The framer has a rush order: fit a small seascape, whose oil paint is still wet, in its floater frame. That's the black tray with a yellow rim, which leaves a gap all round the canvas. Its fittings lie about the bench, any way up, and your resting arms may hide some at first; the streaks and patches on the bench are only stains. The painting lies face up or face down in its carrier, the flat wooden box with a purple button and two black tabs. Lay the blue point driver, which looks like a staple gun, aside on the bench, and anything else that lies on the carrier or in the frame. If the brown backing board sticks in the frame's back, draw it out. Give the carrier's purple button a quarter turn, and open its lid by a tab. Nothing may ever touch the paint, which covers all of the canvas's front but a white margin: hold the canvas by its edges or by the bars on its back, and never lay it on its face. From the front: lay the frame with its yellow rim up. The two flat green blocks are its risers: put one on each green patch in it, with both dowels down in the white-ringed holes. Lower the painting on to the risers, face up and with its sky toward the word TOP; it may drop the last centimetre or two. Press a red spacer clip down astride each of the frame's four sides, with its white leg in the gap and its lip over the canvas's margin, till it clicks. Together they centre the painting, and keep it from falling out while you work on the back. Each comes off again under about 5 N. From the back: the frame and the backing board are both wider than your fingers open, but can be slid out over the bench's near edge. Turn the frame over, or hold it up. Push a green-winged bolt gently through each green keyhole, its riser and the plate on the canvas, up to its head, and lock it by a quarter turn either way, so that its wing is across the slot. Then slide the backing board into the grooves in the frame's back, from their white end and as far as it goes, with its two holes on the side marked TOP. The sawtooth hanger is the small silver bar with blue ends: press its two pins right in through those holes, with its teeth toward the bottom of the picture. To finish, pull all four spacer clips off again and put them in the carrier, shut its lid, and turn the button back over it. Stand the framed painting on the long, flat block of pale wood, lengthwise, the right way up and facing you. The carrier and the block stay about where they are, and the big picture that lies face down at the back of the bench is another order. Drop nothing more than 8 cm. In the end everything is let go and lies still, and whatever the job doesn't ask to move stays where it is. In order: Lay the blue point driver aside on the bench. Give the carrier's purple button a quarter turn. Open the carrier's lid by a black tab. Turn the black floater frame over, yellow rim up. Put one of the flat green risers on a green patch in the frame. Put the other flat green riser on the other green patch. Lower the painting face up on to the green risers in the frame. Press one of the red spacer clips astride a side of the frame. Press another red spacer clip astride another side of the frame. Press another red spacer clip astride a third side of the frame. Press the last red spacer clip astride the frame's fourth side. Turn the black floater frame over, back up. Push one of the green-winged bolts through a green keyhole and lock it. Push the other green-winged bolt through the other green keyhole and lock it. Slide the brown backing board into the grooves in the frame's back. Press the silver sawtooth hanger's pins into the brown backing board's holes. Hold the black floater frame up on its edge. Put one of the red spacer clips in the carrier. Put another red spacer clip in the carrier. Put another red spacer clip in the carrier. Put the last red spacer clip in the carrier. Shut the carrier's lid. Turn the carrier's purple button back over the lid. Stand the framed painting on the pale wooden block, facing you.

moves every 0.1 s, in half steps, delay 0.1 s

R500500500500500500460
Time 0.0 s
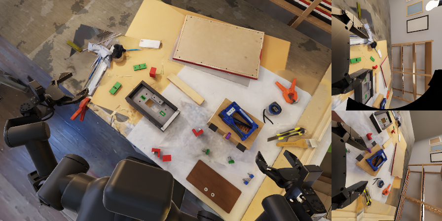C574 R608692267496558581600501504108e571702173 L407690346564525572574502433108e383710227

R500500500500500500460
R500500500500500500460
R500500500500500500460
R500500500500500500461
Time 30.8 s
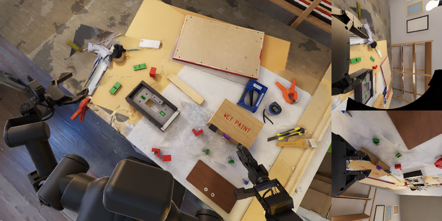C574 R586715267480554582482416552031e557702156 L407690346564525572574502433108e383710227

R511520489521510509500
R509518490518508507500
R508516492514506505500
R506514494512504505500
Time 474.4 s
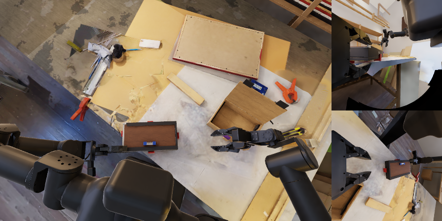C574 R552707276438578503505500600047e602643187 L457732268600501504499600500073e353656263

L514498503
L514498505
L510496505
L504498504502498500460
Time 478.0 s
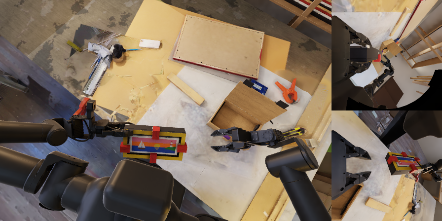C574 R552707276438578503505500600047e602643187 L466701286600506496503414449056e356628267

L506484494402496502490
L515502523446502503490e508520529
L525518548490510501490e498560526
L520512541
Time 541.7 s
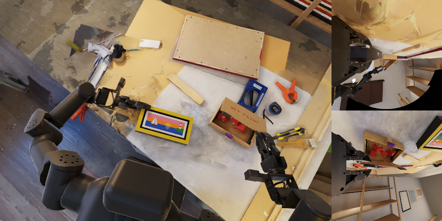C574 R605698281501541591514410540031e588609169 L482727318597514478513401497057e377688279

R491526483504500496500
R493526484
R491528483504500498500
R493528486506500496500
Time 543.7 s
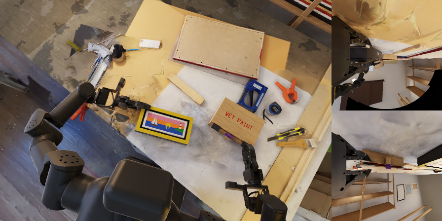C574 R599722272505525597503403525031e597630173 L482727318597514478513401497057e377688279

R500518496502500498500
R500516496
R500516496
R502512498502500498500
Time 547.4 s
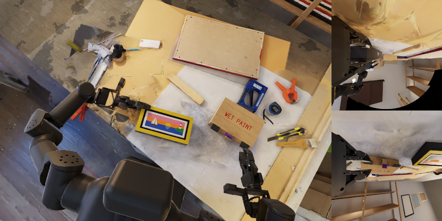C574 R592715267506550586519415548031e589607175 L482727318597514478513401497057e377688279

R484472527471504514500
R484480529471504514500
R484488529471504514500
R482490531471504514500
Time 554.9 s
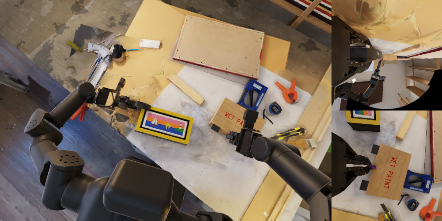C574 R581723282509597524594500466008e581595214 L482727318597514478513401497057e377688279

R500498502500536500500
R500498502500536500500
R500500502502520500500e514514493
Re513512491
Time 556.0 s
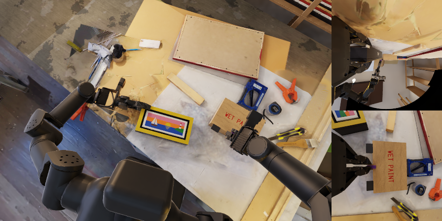C574 R581723282514597522584500445008e583597214 L482727318597514478513401497057e377688279

R500498504500500500515
R500500502500500500512
R500502498500500500505
R500500498
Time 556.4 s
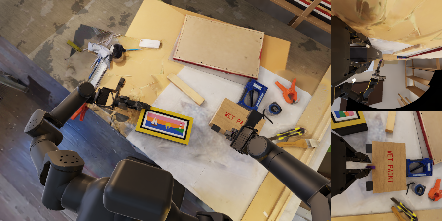C574 R581723283514596522583501445022e583597214 L482727318597514478513401497057e377688279

hold
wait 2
R498478500
R498454500
R504426502500500498540
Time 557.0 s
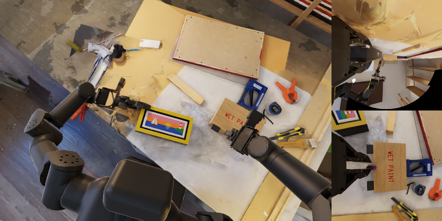C574 R580719282513597522584501445023e582595211 L482727318597514478513401497057e377688279

R506412504500500498540e499488444
R506442508502500498540e511502459
R497480512506500502527
R498498502500500500516
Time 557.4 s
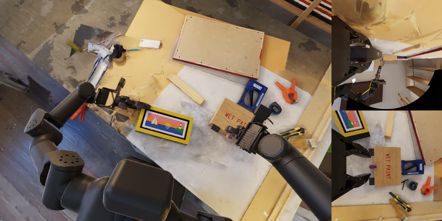C574 R581708283514597522584500445066e582593204 L482727318597514478513401497057e377688279

R500500500500500500508
hold
hold
hold
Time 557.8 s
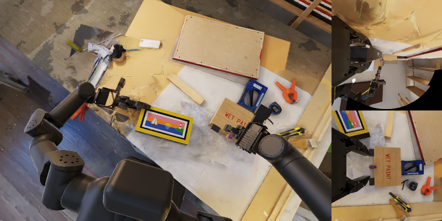C574 R581708283514597522584501445078e582593204 L482727318597514478513401497057e376687279

L500478500
L500454500
L500424500
L504400498
L508422500500502492490
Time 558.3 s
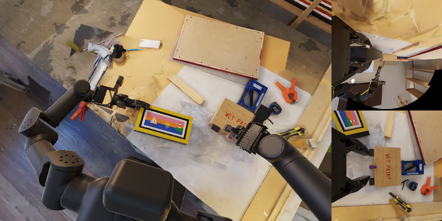C574 R581708283514597522584501445078e582593204 L481720318596517479517402497056e374684279

L506462500502502492490
L506480496500502494490
L508478496498502492490
L508476498498502492490
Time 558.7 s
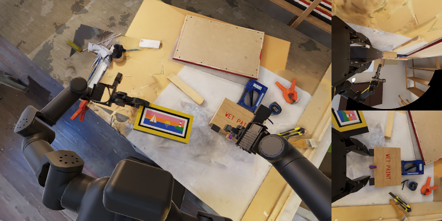C574 R581708283514597522584501445078e582593204 L480716318596518478517402495056e372682279

L508476498498500492490
L508476498498500494490
L508476496498500494490
L508478498498500492490
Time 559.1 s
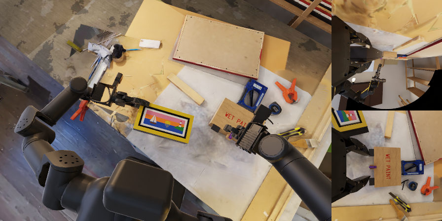C574 R581708283514597522584501445078e582593204 L481716318596518478517402496056e372682280

L508478498498502492490
L506478498498502492490
L508476498498500492490
L508476498498500492490
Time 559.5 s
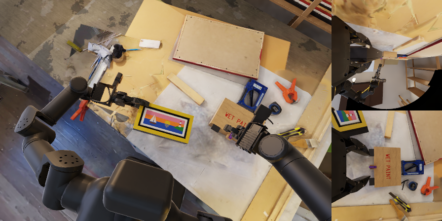C574 R581708283514597522584501445078e582593204 L480716318596518478517402496056e373682280

L508476496498500492490
L508476498498500494490
L506476498498502494490
L506476498498502492490
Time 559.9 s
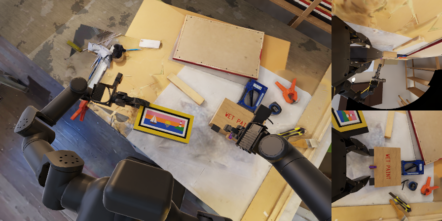C574 R581708283514597522584501445078e582593204 L480716318596518478517402496056e372682279

L508478498498500492490
L508478498498500492490
L508476498498500492490
L508476498498500492490
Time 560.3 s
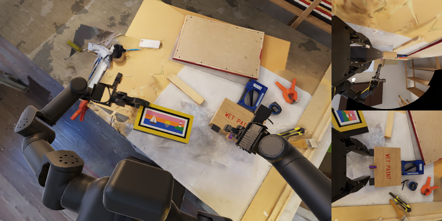C574 R581708283514597522584501445078e582593204 L480716318596518478517402496056e372682280

L508476496498502492490
L508476498498502492490
L508476498498500492490
L508476498498500494490
L508476496498500494490
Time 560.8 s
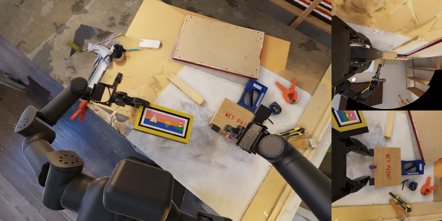C574 R581708283514597522584501445078e582593204 L481716318596518478517402496056e372682279

L508476500500500492490e500502500
L512474505507498488490e500504496
L515468511515496485490e497508490
L519460515521494483490e495512484
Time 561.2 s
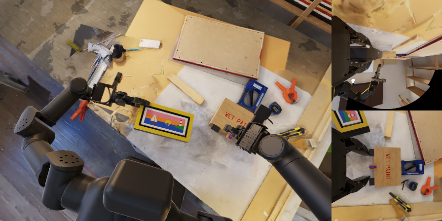C574 R581708283514597522584501445078e582593204 L481715320597517481516402492056e372682278

L519450521529492480490e491514477
L515436523538490474490e488514471
L511422521546490473490e484512465
L503410512552494471490e484512463
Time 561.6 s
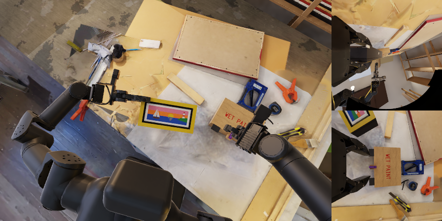C574 R581708283514597522584501445078e582593204 L483709326599511491507406467056e370684273

L496398500558498471490e482510461
L491390485564500472490e481508457
L484386467568504474490e481506455
L479390447569510478490e481502457
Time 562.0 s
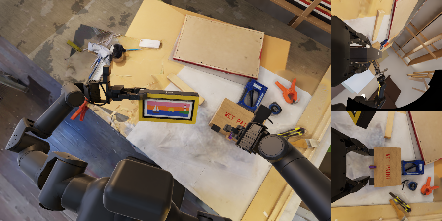C574 R581708283514597522584501445078e582593204 L481689325600497494494435424056e365686264

L478400433569514482490e480498459
L479416421565518488490e482496461
L479436417559518492490e484496463
L481450421552518495490e486496467
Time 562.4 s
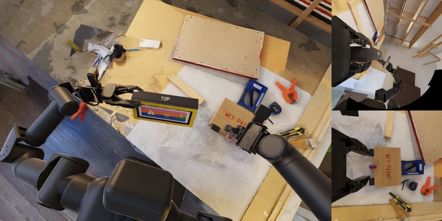C574 R581708283514597522584501445078e582593204 L477676313598496483482473405056e362685257

L484466429544516499490e490496473
L489476443532514500490e491496481
L494482464518510499490e497498490
L497486482506504496490e498500494
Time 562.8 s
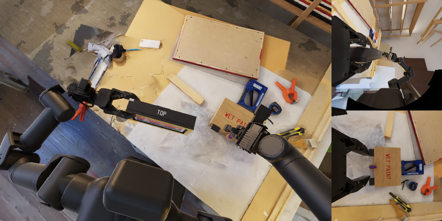C574 R581708283514597522584501445078e582593204 L474671302596504473473500404056e359684252

L499488490
L498490492
L500488492
L500488492
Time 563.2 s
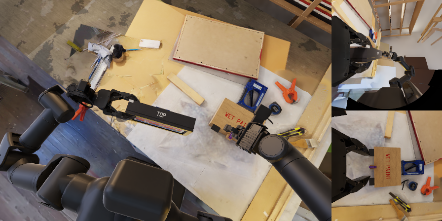C574 R581708283514597522584501445078e582593204 L474671301596504473473502404056e359684252

L500488494
L500488492
L498488494
L498488494
L500488494
L500488492
L498488492
L498488492
L500488494
L500488492
L500488492
L500488494
L498488494
L498488494
L498488492
L500488492
L500488492
L500488492
L500488492
L500488492
L500490494
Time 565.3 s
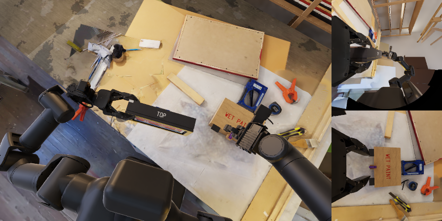C574 R581708283514597522584501445078e582593204 L474671301596503473473502404056e359684252

L500494498
L498496500
hold
hold
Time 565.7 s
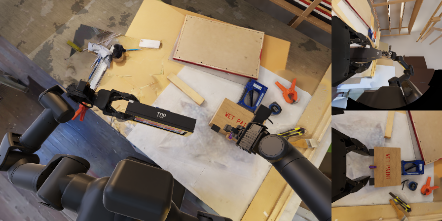C574 R581708283514597522584501445078e581593204 L474670300596503472472502404056e359684252

hold
R500476500
R500454500
R504428502
R504412502e492490463
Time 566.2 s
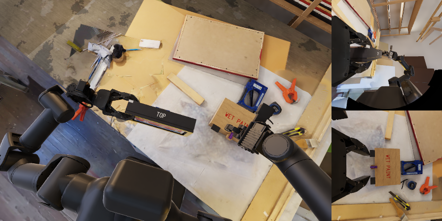C574 R580702282513597521584501445078e581592202 L474670300596503472472502404056e359684252

R504442506e501500476
R499480510
hold
hold
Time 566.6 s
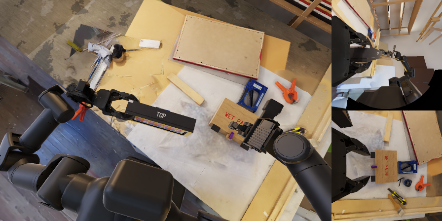C574 R581693283514596522584501445078e580591197 L473670300596502472472502404056e359684252

hold
R498498504e498498502
R495492518506494498500e496496502
R490486535512488497500e494494502
R483476551518482497500e492492504
R474468567524476497500e488490503
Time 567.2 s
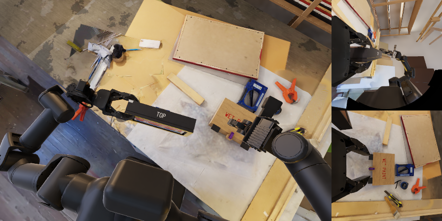C574 R579690290513594531588504452078e579590198 L473670300596502472472502404056e359684252

R465458576526472498500e486488505
R453450579528464496500e484486505
R439442582530458496500e482484505
R421438575530454498500e482484505
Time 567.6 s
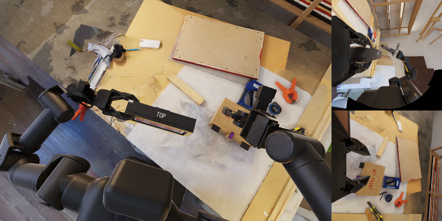C574 R569680306503585553597510478078e576587199 L473670300596502472472502404056e359684252

R406434568528448496500e480484505
R393434552526442496500e478484505
R382436537522438495500e478482505
R377444515518436493500e476484505
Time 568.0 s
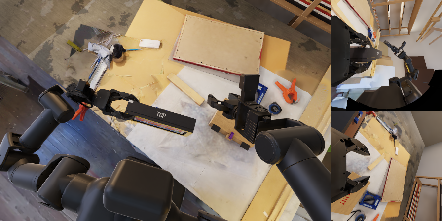C574 R550668317482575564598509516078e572585200 L473670300596502472472502404056e359684252

R374452496514434493500e476484505
R377464477509434490500e478484505
R388474461505436488500e478486507
R399484448501438488500e478486505
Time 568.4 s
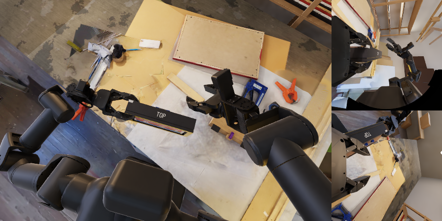C574 R525659315456571555579501561078e568582201 L473670300596502472472502404056e359684252

R416494439497442486500e478488505
R432500436495446486500e480488503
R446502437495454486500e482490501
R461506442495462486500e486492501
